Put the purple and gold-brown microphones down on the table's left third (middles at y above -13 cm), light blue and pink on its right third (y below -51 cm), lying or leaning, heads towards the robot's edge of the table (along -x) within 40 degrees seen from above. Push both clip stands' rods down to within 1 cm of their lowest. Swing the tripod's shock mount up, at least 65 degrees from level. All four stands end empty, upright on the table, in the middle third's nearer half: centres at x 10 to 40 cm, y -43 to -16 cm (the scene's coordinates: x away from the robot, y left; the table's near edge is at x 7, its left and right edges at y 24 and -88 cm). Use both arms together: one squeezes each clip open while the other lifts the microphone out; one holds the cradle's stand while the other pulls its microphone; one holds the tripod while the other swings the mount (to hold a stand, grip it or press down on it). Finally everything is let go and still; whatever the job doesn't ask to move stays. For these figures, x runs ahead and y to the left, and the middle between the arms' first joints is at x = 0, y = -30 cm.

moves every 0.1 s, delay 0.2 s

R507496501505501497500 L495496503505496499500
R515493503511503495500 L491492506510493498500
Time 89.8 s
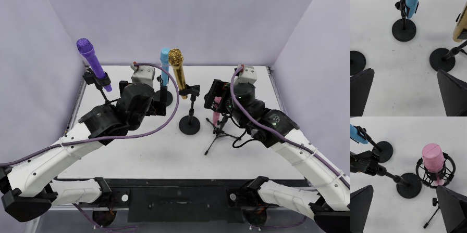C559 R540635352483541590596528505092 L480632349514544589599499485093

R520503501514502487500 L483500511515487499500
R524509501518501480500 L477502513520483499500
R528517508516503476500 L465512517523476500500
R530524517514506474500 L457518520525470500500
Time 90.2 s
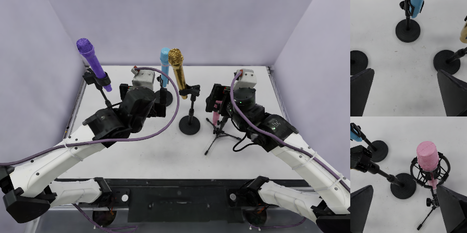C559 R543639352485538591597521507092 L478637350509541591600501490093

R515524522508502481500 L456529521524469503500
R502523524503499487500 L457537520522469504500
R499505517502499494500 L457532516520470503500
R499492507503500499500 L457529511519471501500
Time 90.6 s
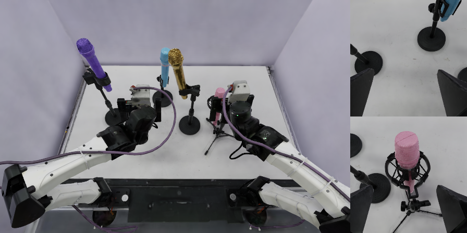C559 R549651354493535593600498508092 L468651354487526596599509511093

R500485500505500501500 L456521506518473498500
R501484500505501502500 L456517503518475496500
R501485501505501502500 L455516502516477495500
R502487502504502502500 L455518501515479495500
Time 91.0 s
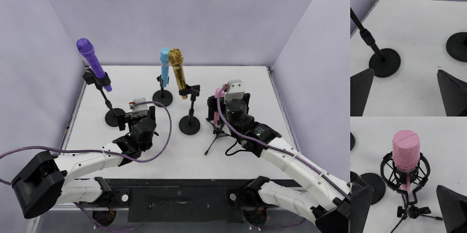C559 R549653356494537593599494508092 L456667356464512592593513535093

R502487502504502501500 L458519503513485495500
R502487502504502501500 L462519507512491495500
R502487502504502501500 L463512514510494495500
R502488502504501501500 L465506521509496495500
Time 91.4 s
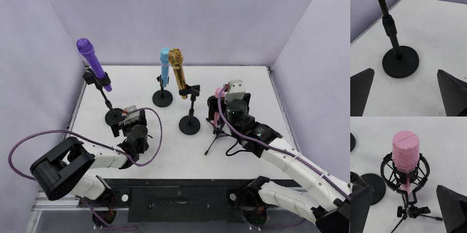C559 R549653356494536593599494508092 L442678356448505585585510551093

R501489502503501501500 L476494526510498495500
R500493501 L487489527509499495500
R500497501 L498488516506501497500
L503488508504501498500
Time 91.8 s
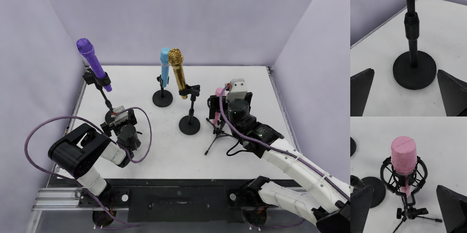C559 R549650356495533594600495507092 L430683360440503580580505559093

R499503500 L503491502
R499503500 L502492502
R499502500 L501492502
R499503500 L501493502
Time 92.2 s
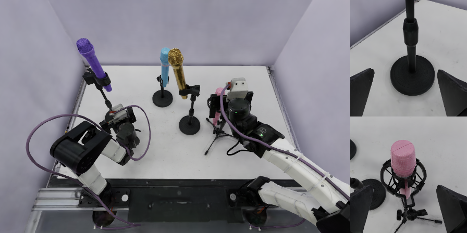C559 R550649357495532594600495506092 L429682362440502580580503559093

R499503500 L501493502
R499502500 L501493502
R499502500 L501493502
R499503500 L501495501
R499502500 L501497501
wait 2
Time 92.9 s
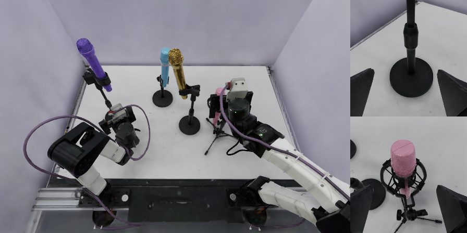C559 R550649357496533594600495506092 L429681362440501580580501559093

hold
L501499502
hold
hold
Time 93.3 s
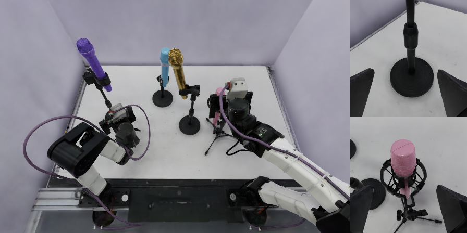C559 R549649357496533594600495506092 L429681362440501580580502559093

hold
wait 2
R496501509501498501494 L499506509498502501490
R492502519502497502494 L497510518496504502490
R492502529503497502486 L492511526495504502475
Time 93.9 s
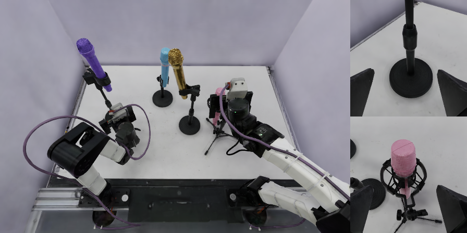C559 R549649357496533594600495506092 L430680363441501581581501559092

R493499535504498503490 L486514529494503502482
R496496535505499503484 L485513527495503501473
R496494533505499504491 L486512525496503501484
R497494527505499504490 L488511521496503500483
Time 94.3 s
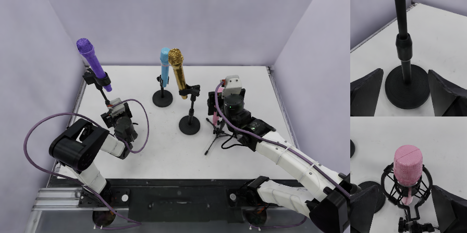C559 R547654364495535594599494508076 L427681370442502581581502558064

R498495524504499503500 L489509519497502500493
R499495518504499503500 L492507514498502500495
R500495514503500503500 L494506511500501500500
R502497505502500502500 L497503503501500499500
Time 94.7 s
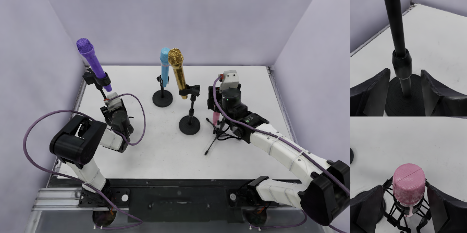C559 R547655371494534594600495508065 L423681376443503582582503557046

R504499498500501501500 L498498498503499499500
R504498497 L498495497504498499500
R504498497 L498495497504498499500
R506498498 L498497497503498499500
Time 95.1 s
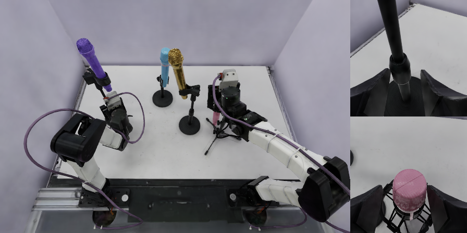C559 R547656372494534594600495508065 L422682378443503582582503556045

R506498498 L497498497
R506498498 L497499497
R504498497 L497499497
R504499498 L498500497
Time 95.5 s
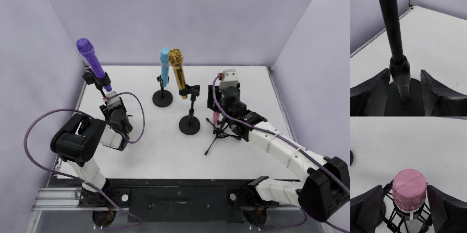C559 R547656372494534594600495508065 L422681378443502582582502557045

R503501499 L498502497
R502503500 L498503498
R501505499 L499504498
R500504499 L500504499
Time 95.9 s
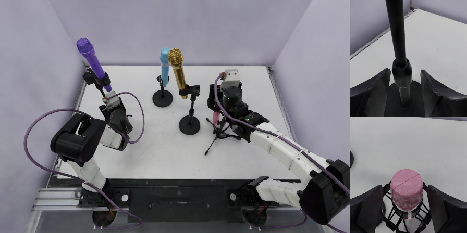C559 R547654372495533594600496507065 L422680378442500582582500558045

R500504499 L501503499
R500504499 L500503500
R500503500 L500502500
R500502500 L500502500
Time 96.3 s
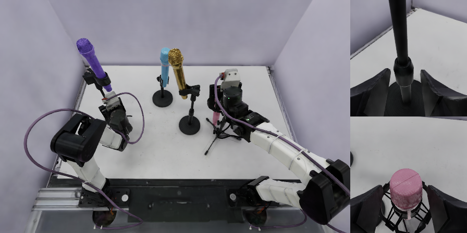C559 R548655372495533594600496507065 L421680377442501581581501558045

L501502500
L501502500
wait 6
R499500500500500500460 L500501500500501500460
R499500500500500500460 L500501500500501500460
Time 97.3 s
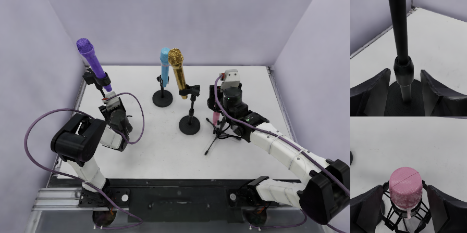C559 R548655372495533594600496507065 L421681377442501581581501558045

R499500500500500500460 L500500501500501500467
R499500500500500500460 L501500501500501500477
R499500500500500500460 L501500501500500500477
R499500500500500500460 L501500500500500500476
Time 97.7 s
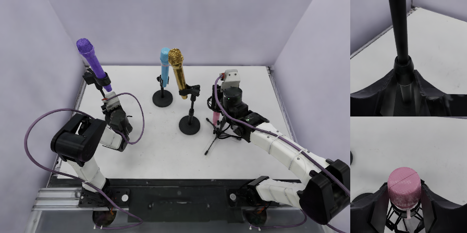C559 R548655372495533594600496507045 L421681377442501581581501558024

R500498500497500498490 L500494501499500500490
R501496501495500496490 L500488502
R500486503494500496490 L500479502
R499477506494499496490 L501472502
R498467507496499498490 L501468504
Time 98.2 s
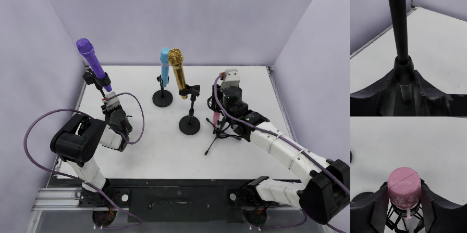C559 R548655372495536593600495507045 L421681377442502581581501558024

R498461507 L502466506504500499490
R499460506 L502471507507500498490
R499462505 L502475506509500498490
R500464505 L502475506510500498490
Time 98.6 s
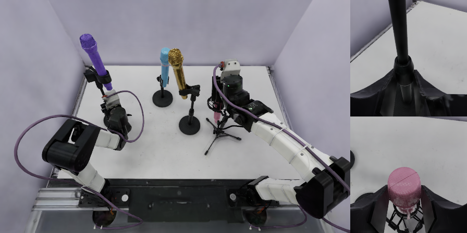C559 R547646374495538592600494508045 L421680376442507581582507557024

R500465505 L502475506510500497490
R500465505 L502475506510500497490
R500464505 L501475506510500497490
R500461506 L501475506510500498490
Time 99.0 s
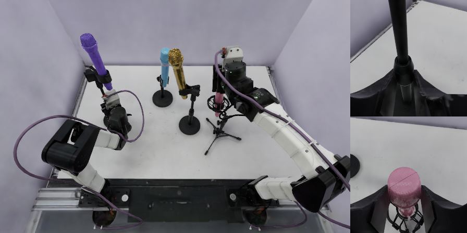C559 R546635376495539592600494508045 L421680376442507581582508557024

R500458506498500498490 L502475506509500498490
R500457506498500498490 L502475506509500498490
R501458505498500497490 L502476506509500498490
R502463503498500498490 L501476506509500498490
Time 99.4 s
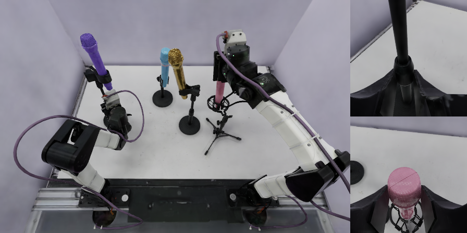C559 R545622379495538592600494508045 L421680376442507581582508557024

R502466502 L501477506509500498490
R503474501499500498490 L501481506508500498490
R502480499500500498490 L502488504505500498490
R503485497502500499490 L501496502
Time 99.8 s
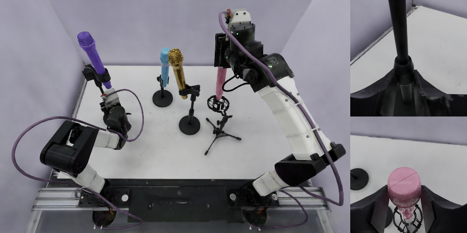C559 R544608381495537593600495507045 L421676377443504582582504557024

R503483497505500501490
R503484498505500501490 L499504499
R502485498505500501490 L500504499
R502485498505500501490 L500504499
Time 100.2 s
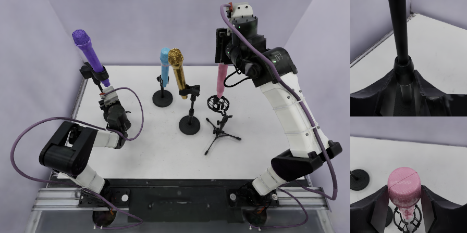C559 R544606381495538592600495507045 L422673378443501582582501557024

R502485498505500501490 L500504499
R503485499505500501490 L500504499
R503485499505500501490 L500503499
R502485499505500501490 L500503499
R502486498505501501490
R502488498504501501490
R502491499503501500490
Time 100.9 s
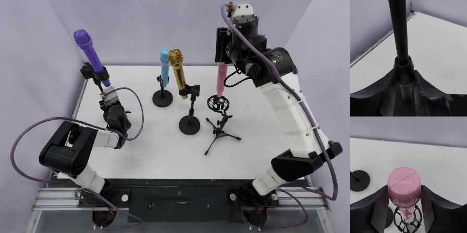C559 R544605381495537593600495507045 L422674377443502582582502557024

R503496500
R502499501
hold
hold
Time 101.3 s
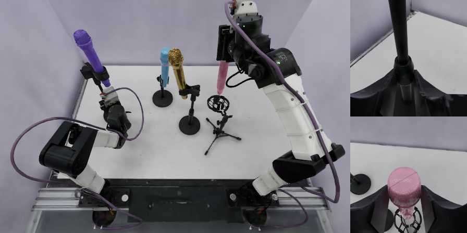C559 R544602380495533594600496507045 L422674377443502582582502557024

hold
hold
R499502501
R499502501
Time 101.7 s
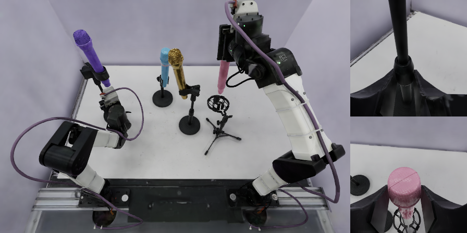C559 R545602380496533594600495506045 L422674377443502582582502557024

R506502494498501507490 L511500499499508501490
R512502488497503513490 L523500498497516502490
R523506478495509524490 L539496495497528503490
R532511468493513532490 L552495493497536503490
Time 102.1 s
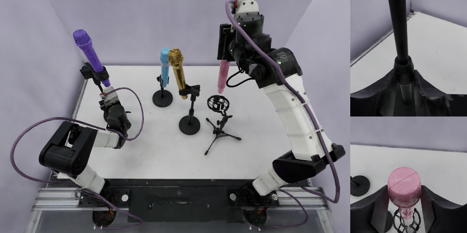C559 R545601380496532595600497505045 L422673377444502583583501556024

R539519461491518540490 L563496491498543503490
R542526459490521545490 L568497490498546502490
R542535459489524548490 L570499487498547502490
R539543461488526548490 L571500484499547501490
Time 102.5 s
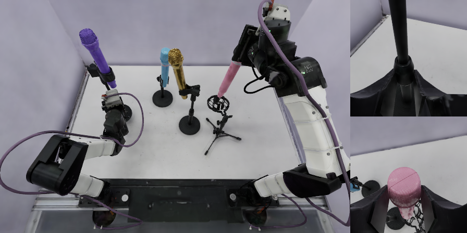C559 R558600372503533594597523489045 L434669375469501595595500531024

R536549462487527547490 L569501481499546500490
R535553463487528546490 L566501479499545500490
R534558463487530545490 L565497476500545499490
R533561462487531545490 L563492473501545498490
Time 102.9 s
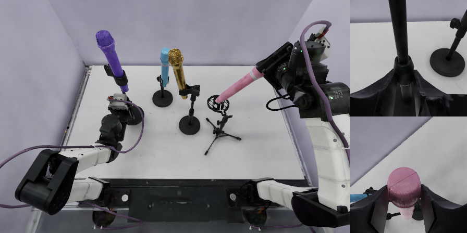C559 R576608360515541590572558462045 L451667371509501600600499491024

R530563462487532543490 L565489467502547498490
R528564462487533542490 L565487461503547498490
R525567463487534541490 L562490453503548498490
R524569463487535540490 L561491447502548499490
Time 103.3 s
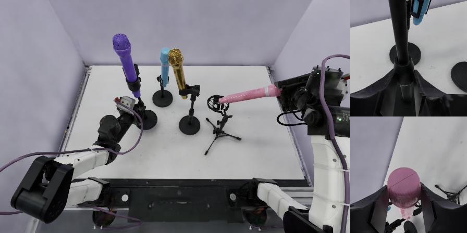C559 R591622348528555579529574439045 L468666364548502588588497452024

R523571463488536539490 L556493442503548499490
R522571462488536538490 L552493438504548499490
R520573463488536537490 L548494437505547499490
R519574463488537536490 L544495438507546499490
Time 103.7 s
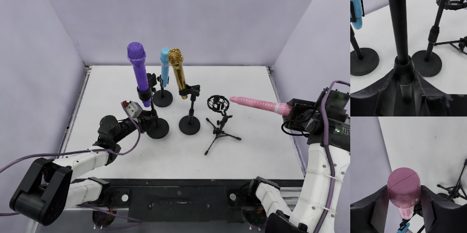C559 R603639337536570561480570432045 L483665351579502561561495421024

R525575470491537534490 L541497438508546500490
R531575475494537532490 L538501438508545501490
R532576474495537530490 L534506441508543501490
R530575472496537528490 L532511445508540500490
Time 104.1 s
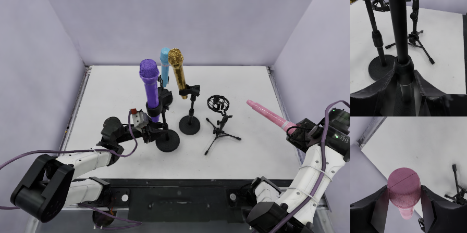C559 R615658325536585540437553444045 L495665334597499523523497403024

R524578469497535526490 L521527457505530500490
R519579467498534523490 L511541468501520502490
R510576474499526517490 L502539487499508502490
R503572481499518513490 L497534498498500502490
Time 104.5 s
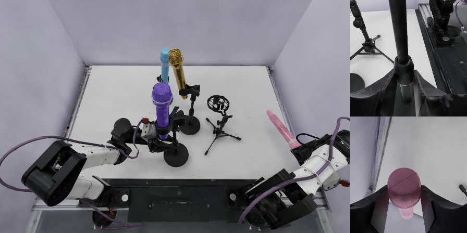C559 R627681314526594520410531471045 L504668318599499487487500401024

R494561493500508508490 L497526501
R490552500500501506490 L497522501
R486540501501499506490 L498523498
R484532500500500507490 L497524498498499502490
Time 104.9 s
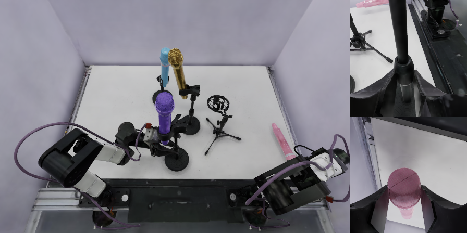C559 R629701308520597514403521487045 L505675317599499484484500401024

R484518499500500506490 L497524498497499503490
R483508498500500507490 L497524498496499503490
R481507497499500508490 L498519499496499503490
R480507497499500508490 L499515500496499503490
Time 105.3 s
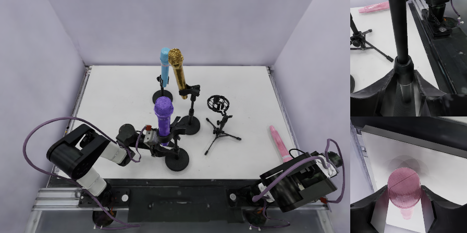C559 R630707308521597514404523487045 L505677317599498484484501401024

R480507497499500509490 L498513499496499503490
R480508496499500509490 L498512499496499503490
R480508496499500509490 L498512499496499503490
R480508496499500509490 L498513499496499503490
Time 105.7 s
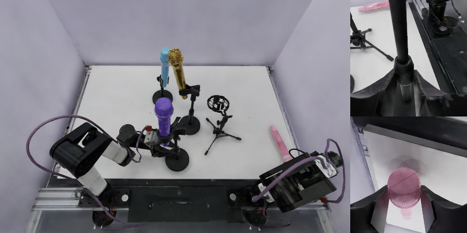C559 R630706309522597515404524487045 L505678317599498484484501401024

R481507497499500508490 L498512499496499503490
R483507497499500507490 L498512499496499503490
R486506498500500506490 L498512499496499503490
R490505498500500504490 L498512499496499503490
R494503499 L498511499497499503490
